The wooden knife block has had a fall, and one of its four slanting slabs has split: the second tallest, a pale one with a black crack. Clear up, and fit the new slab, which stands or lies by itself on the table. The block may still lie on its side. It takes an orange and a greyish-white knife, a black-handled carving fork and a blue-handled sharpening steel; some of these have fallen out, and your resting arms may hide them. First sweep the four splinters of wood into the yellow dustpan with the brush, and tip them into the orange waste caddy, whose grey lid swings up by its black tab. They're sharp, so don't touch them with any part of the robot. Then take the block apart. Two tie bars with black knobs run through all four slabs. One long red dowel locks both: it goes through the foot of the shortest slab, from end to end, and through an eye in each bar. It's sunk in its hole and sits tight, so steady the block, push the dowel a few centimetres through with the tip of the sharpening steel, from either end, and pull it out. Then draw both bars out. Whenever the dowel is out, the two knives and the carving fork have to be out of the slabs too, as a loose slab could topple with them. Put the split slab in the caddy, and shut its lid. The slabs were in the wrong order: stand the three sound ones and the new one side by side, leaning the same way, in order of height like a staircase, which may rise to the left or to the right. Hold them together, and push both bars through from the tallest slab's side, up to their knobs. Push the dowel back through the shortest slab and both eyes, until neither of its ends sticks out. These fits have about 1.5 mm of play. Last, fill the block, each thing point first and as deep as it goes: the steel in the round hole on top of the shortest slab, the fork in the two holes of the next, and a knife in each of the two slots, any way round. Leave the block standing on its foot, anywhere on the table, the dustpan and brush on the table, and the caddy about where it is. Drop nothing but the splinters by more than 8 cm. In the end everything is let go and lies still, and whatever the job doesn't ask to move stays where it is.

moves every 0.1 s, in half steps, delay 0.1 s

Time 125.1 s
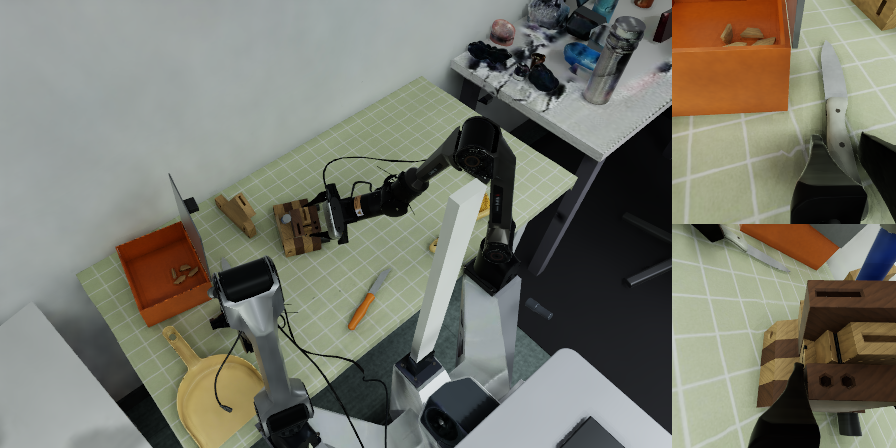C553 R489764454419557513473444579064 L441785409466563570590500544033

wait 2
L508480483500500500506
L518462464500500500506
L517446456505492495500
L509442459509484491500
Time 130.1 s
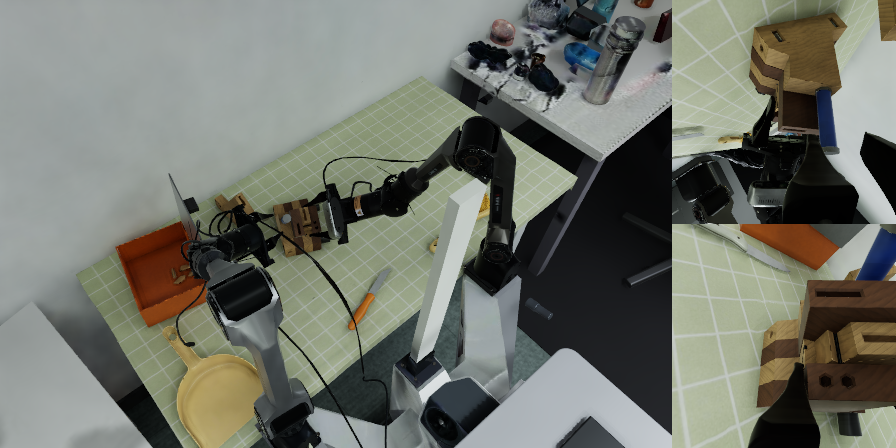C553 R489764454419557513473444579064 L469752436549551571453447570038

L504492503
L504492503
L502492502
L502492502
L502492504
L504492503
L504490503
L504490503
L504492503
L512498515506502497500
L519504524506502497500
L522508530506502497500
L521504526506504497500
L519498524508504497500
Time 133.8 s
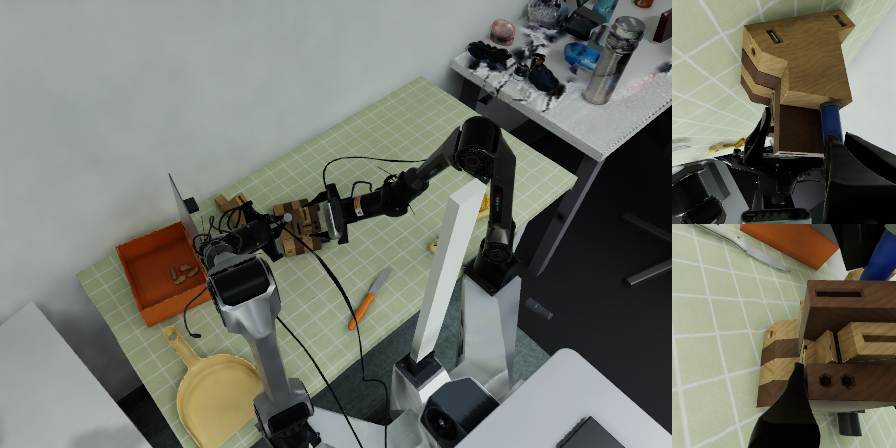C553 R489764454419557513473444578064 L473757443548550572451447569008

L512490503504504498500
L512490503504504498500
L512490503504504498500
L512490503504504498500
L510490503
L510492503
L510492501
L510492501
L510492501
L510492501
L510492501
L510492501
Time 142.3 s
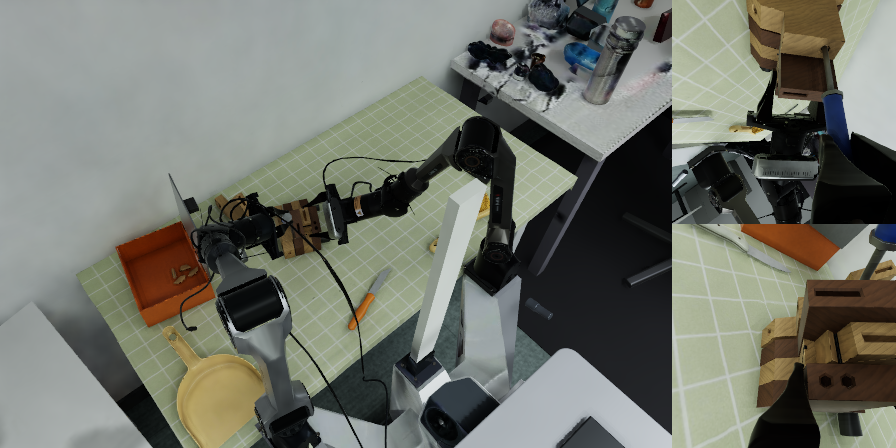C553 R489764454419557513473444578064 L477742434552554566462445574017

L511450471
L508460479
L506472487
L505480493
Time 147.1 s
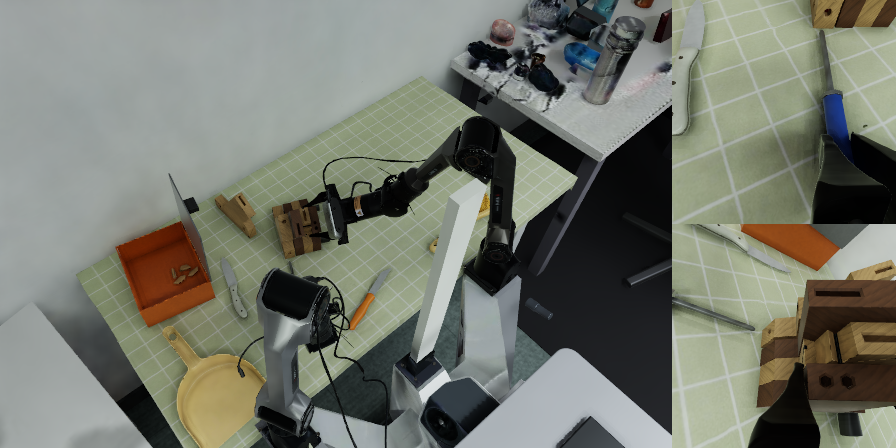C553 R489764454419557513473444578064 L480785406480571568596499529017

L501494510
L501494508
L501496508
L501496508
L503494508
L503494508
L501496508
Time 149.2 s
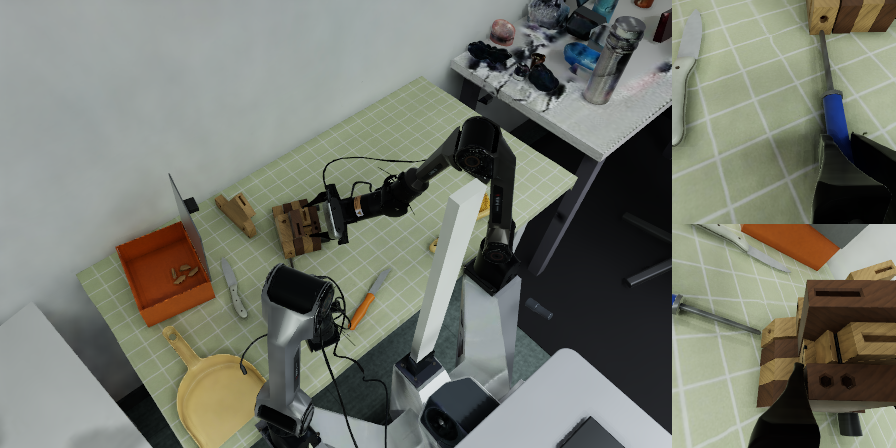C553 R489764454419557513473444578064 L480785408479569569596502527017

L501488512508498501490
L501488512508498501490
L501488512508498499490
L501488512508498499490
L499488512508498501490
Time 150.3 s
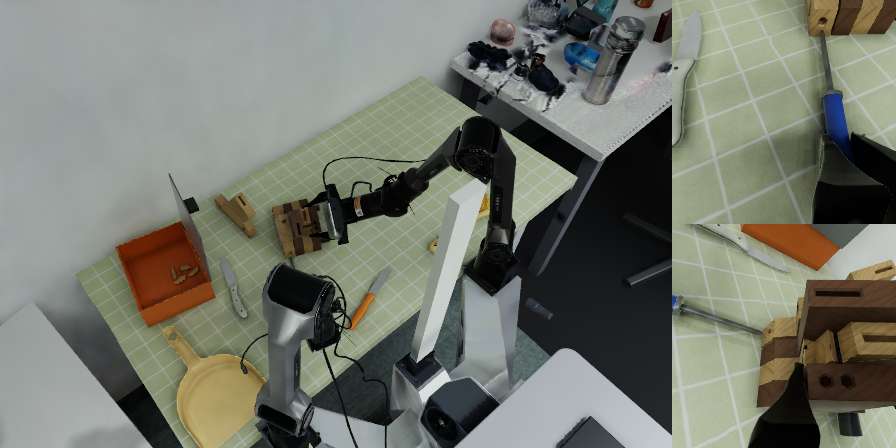C553 R489764454419557513473444578064 L480785409479568570596501528017

L500484514508498501490
L502484514508500501490
L502486514508500501490
L502486514508500501490
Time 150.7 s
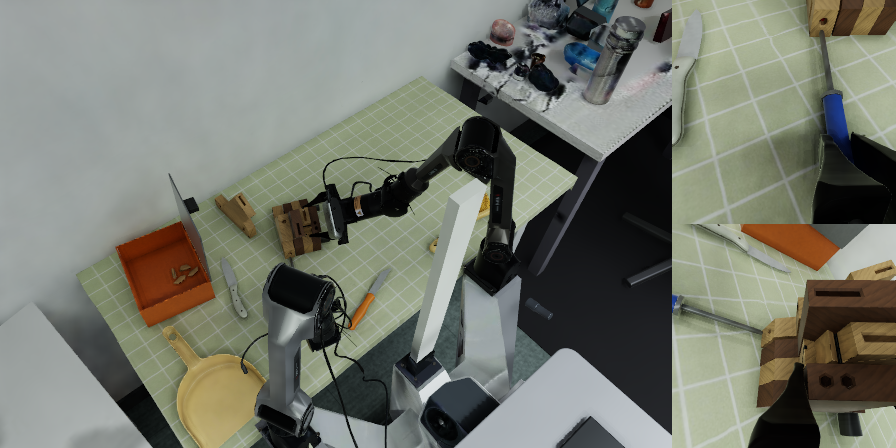C553 R489764454419557513473444578064 L480785409479568570596500529017

L502484514508500501490
L502484514508500501490
L502486514508500501490
L502486514508500501490
L502486514508500501490
L502484514508500501490
L502486514508500501490
L503488512506500499490
L505488511504500498490
L503488512
L503488512
L503488512506500499490
L503488510506500499490
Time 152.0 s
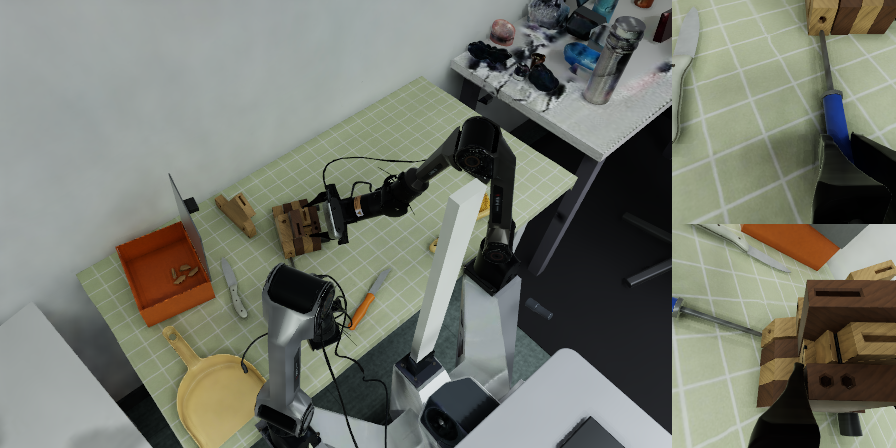C553 R489764454419557513473444578064 L481785409479569569596500529017

L503488510506500499490
L501488510506500499490
L501488510506500499490
L501488510506500499490
L503488510506500499490
L503488510506500499490
L503488510506500499490
L501488510506500499490
L501488510506500499490
L501484512508500499490
L502478514510498499490
L502478514510498499490
L500480514508498499490
L500482514508500499490
L499484512508498499490
L501486510506500499490
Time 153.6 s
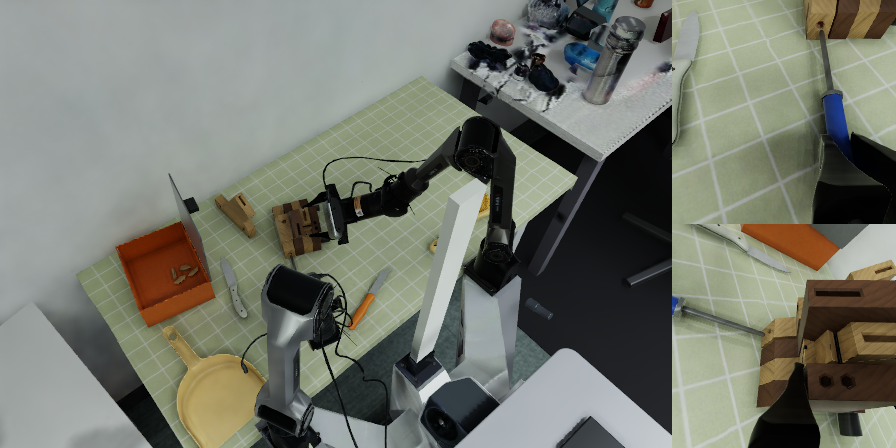C553 R489764454419557513473444578064 L481785410480568570596499529017

L499486510506500499490
L499486510506500499490
L501486510506500499490
L503486510506500499490
L503488510506500499490
L501488510506500499490
L501486510506500499490
L501488510506500499490
L501488510506500499490
L501486512506500499490
L502486514508500499490
L502486516508498499490
L502486518508498499490
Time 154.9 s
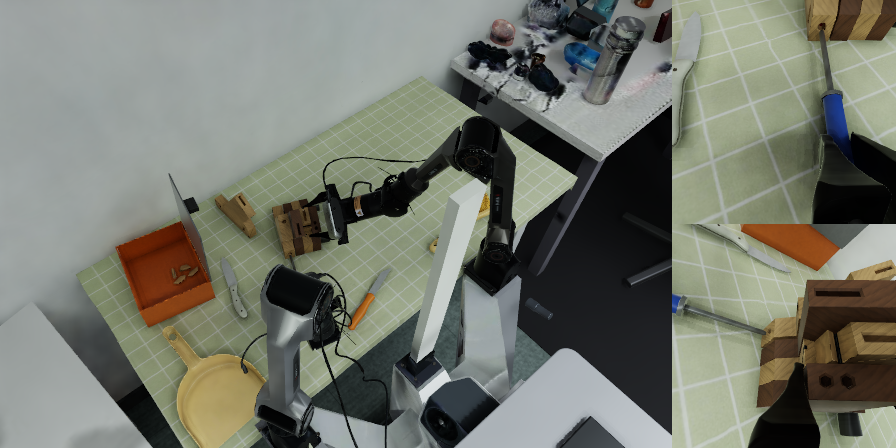C553 R489764454419557513473444578064 L481784410480568570596499529017

L500486520508498499490
L500488520506498501490
L498490520506496501490
L499492522506496501490
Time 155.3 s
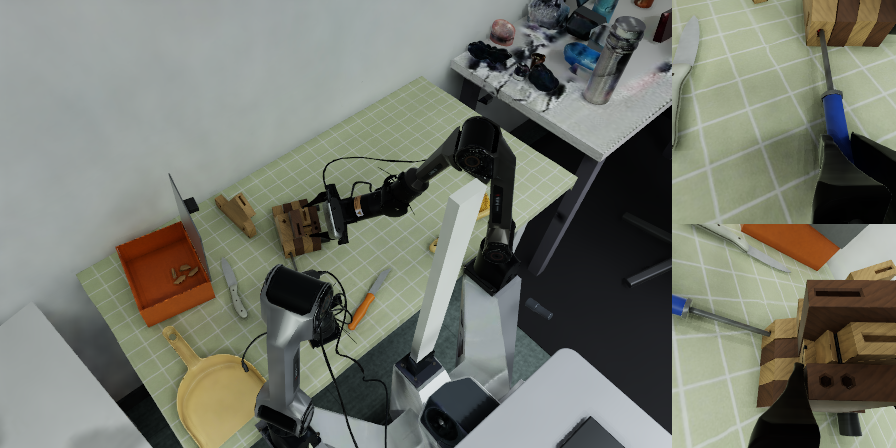C553 R489764454419557513473444578064 L481784412479567571595497530017

L498492518
L498492514
L497492512
L497492512
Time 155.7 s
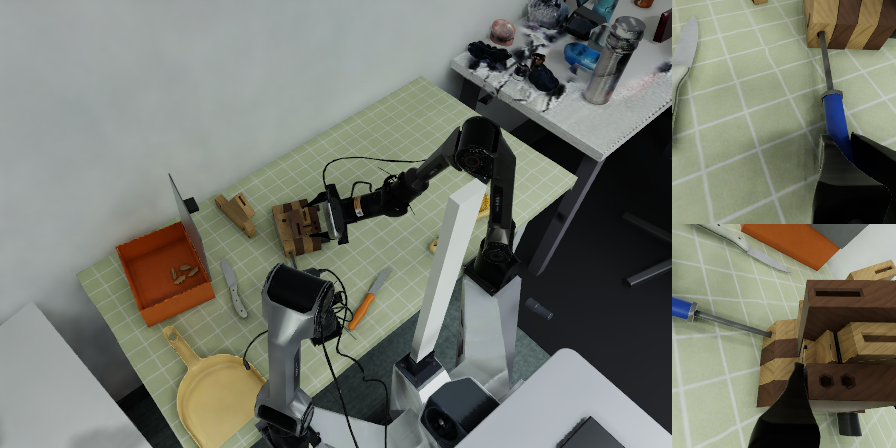C553 R489764454419557513473444578064 L481784412479567571595497531017

L497492512
L497492512
L497490510
L497490510
L497492510
L497492510
L499492510
L497492510
L497490510
L499490508
L499492508
L496492515
L492492517504502503490
L492492521
L492492521502504504490
L491492525
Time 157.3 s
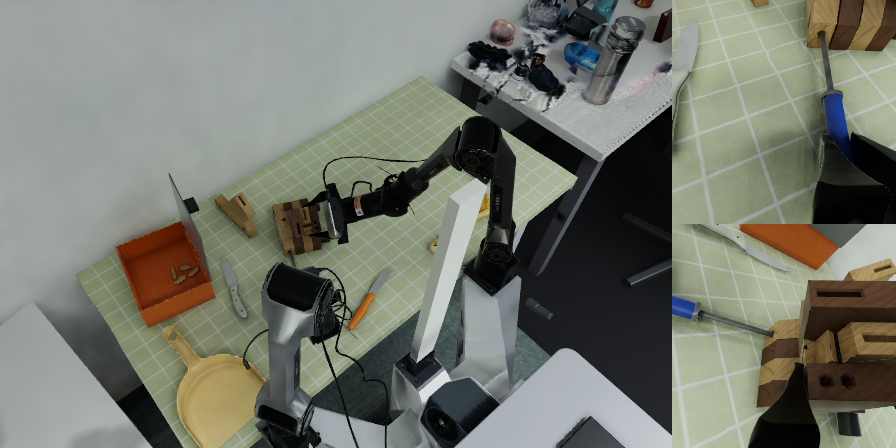C553 R489764454419557513473444579064 L480784414479567571595498530017

L491492525502502504490
R499500494 L491492529
R499500494 L492490533
R499500494 L492490535
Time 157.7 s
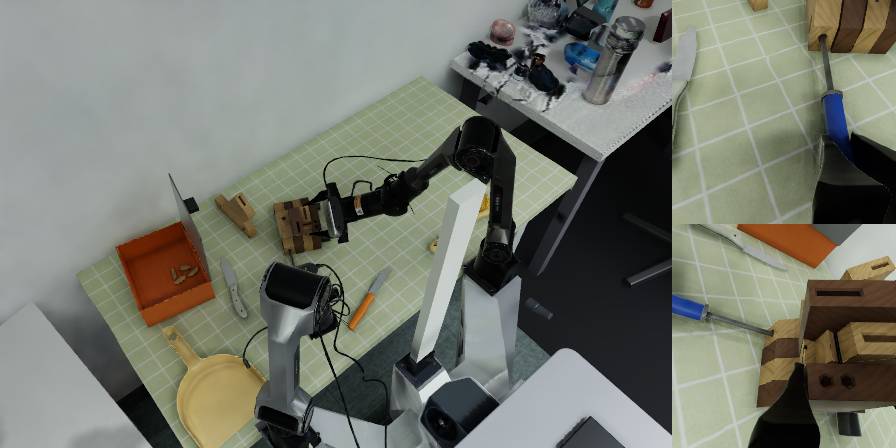C553 R490764455419557514474444579064 L479784416479567571596499530017

R499500494 L492492535
R499500494 L492492535
R499500494 L492492535
R499500494 L490492535
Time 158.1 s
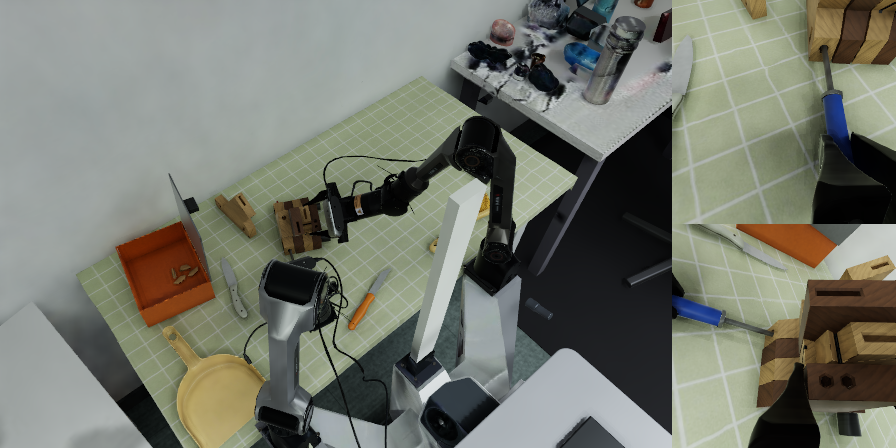C553 R490764455419557514474444579064 L478784420479567571596499529017

R499500494 L490492535
R499500494 L490492535
R499500494 L492492535
R499502494 L492492535
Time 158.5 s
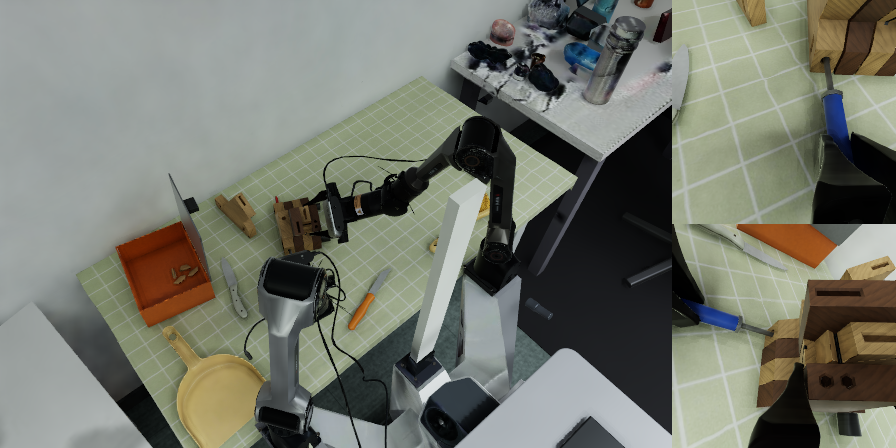C553 R490764455419557514474444579064 L477784424479568571596499529017

R499500494 L490492537
R499500494 L492492535
R501502494 L492492533
R499502494 L495492527
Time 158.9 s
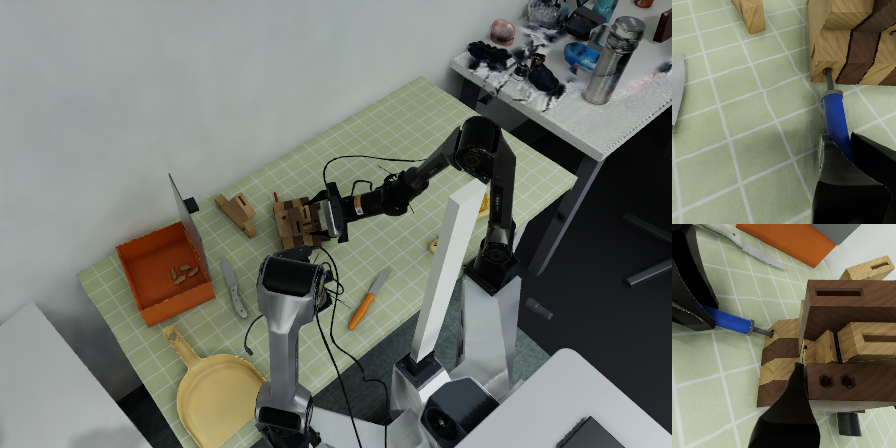C553 R490764455419557514474444579064 L476784428479568571596499529017

R499502492 L493492527
R499502492 L493492529
R499500490 L493492527
R499500490 L493492529
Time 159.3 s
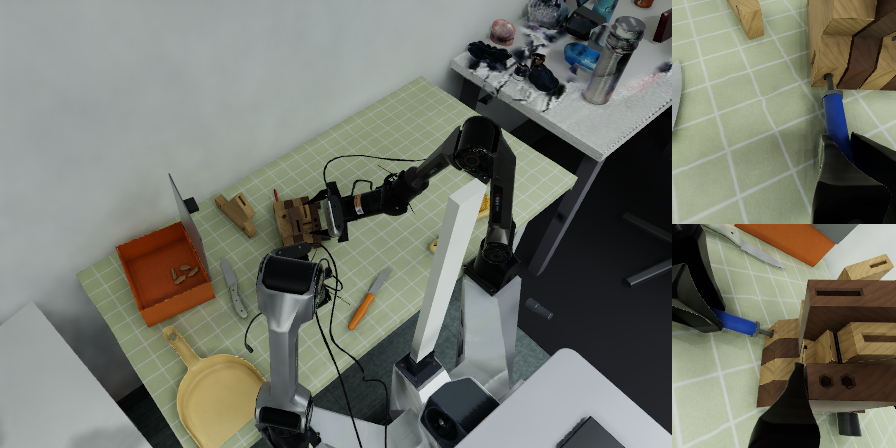C553 R490764456419557514474444579064 L476784430479568571596500529017

R499502488 L491492529
R499502488 L493492529506500501490
R499500488 L494492521
R501502488 L496492519
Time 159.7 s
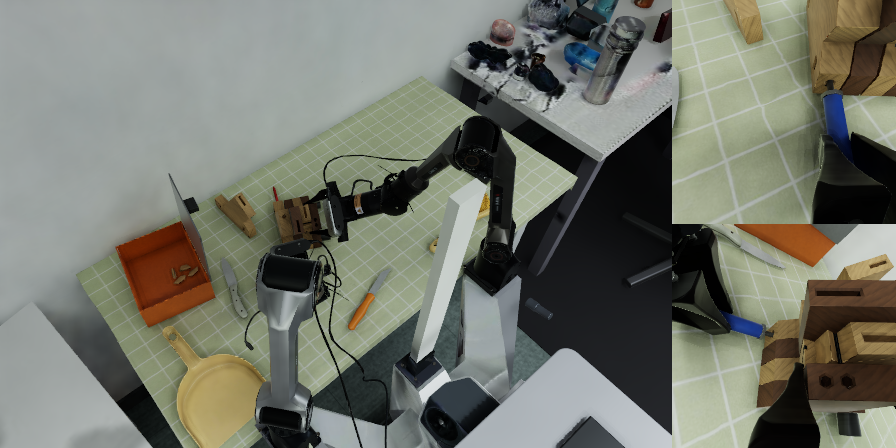C553 R490764456419557514474444578064 L475784432479568571596500528017

R501502488 L498490516
R501502488 L498492514
R501502488 L498492514
R499502488 L498490514
R499502490 L498490514
R501502490 L498492514
R501502490 L498492514
R499502490 L498490514
R499502490 L498490514
R499502490 L498492514
R501502490 L498492514
R501502490 L503492496
R501502490 L507492477
R499502490 L511492460
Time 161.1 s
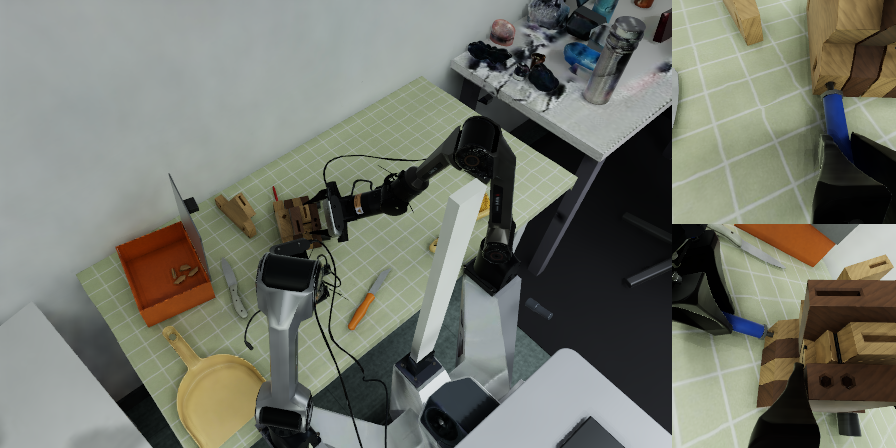C553 R489764455419557514474444578064 L475784431479567571596500528017

R502502496 L514492450
R503500508 L518492447502502500490
R504500518 L520492445
R503500522 L521492445
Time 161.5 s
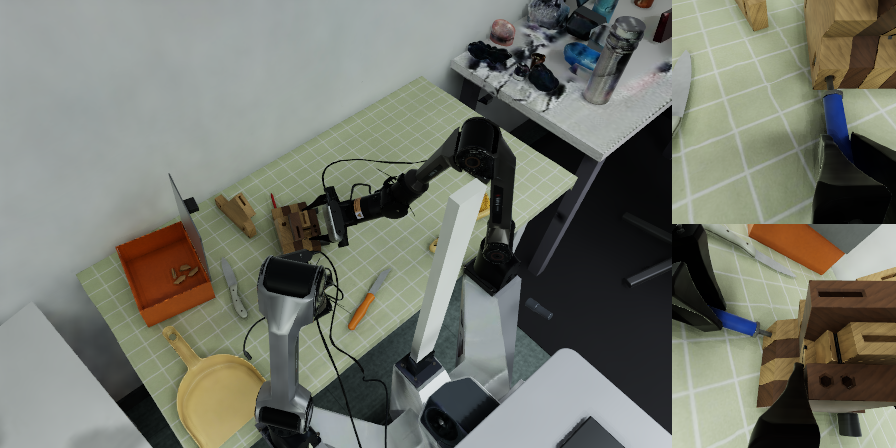C553 R489765451419557511471444578064 L476784423479567571596501528017

R503498522 L521492445
R503498522 L520492447
R503498522 L518490449504502500490
R503498522 L517490454
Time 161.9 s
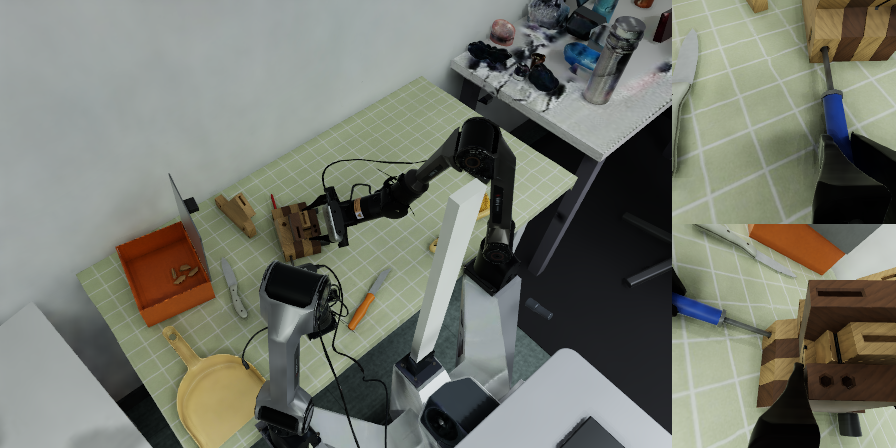C553 R489765451419557510471444578064 L479784413479567571596501528017

R503498522 L515490456
R502498520 L511490472
R502500516 L506490485
R502500514 L497474494508500497490
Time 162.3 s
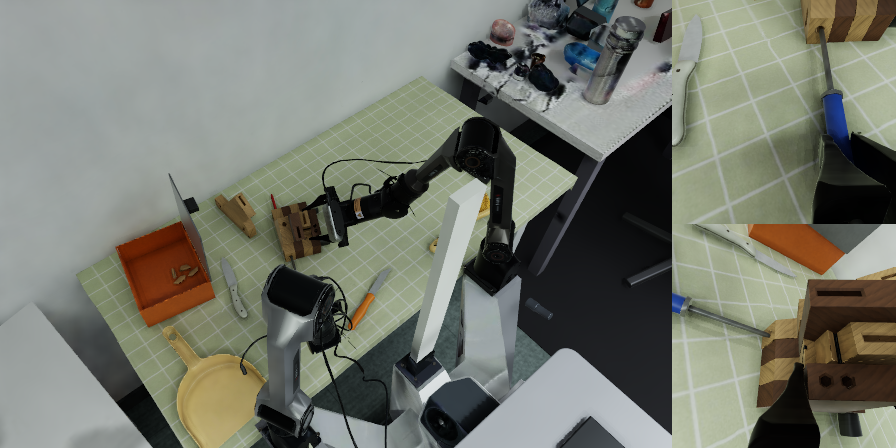C553 R489765452419557511471444578064 L481784408479568571596501527017

R501500512 L489460495509498495490
R501500512 L469424496521498489490
R501500512 L453398494529496486490
R501500510 L429398497530496494490
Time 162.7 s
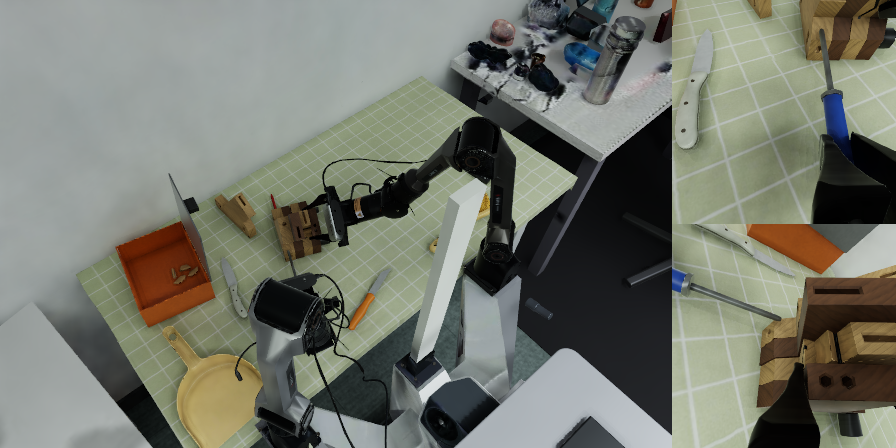C553 R489765452419557511471444578064 L477774407481561577595492529017

R501500510 L416410502525496503490
R501500510 L423468511505498509490
R501500510 L436516518487500512490
R501500510 L447546525477500509490
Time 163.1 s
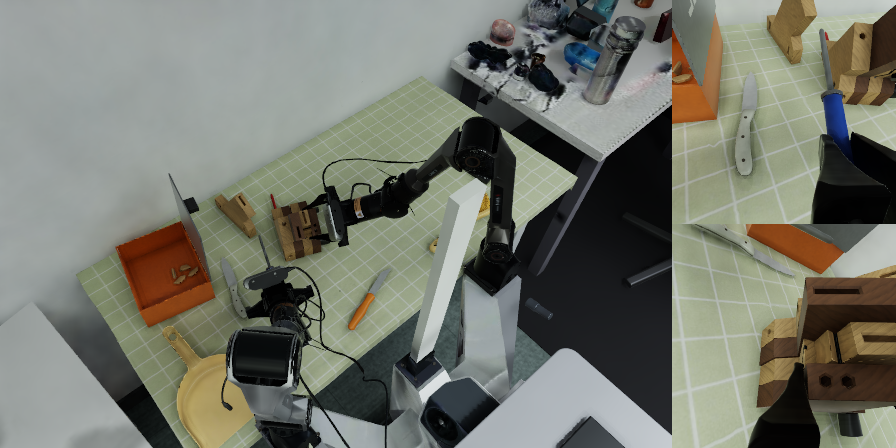C553 R489765452419557511471444578064 L465766408477555580594492532017

R501500510 L459556523477500507490
R501500510 L468556518480500504490
R501500508 L477548513486500502490
R500500504 L481538512490500501490
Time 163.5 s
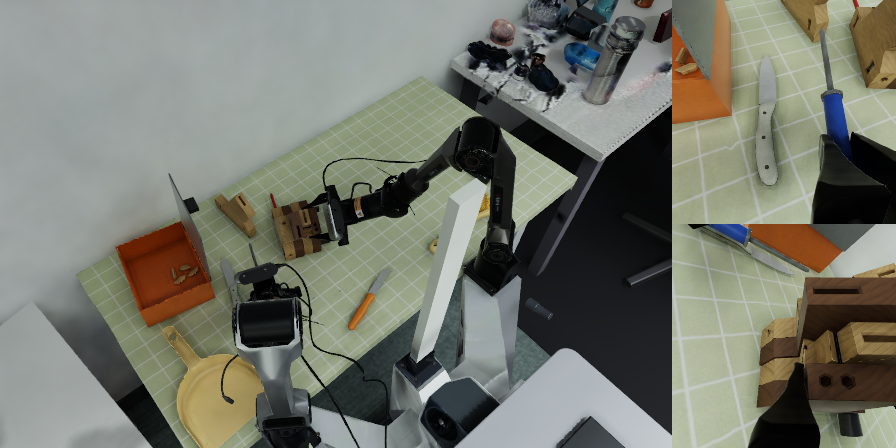C553 R489764453419557512472444578064 L458775410475565571594500533017

L487526512
L493520511
L497514510
L499512508
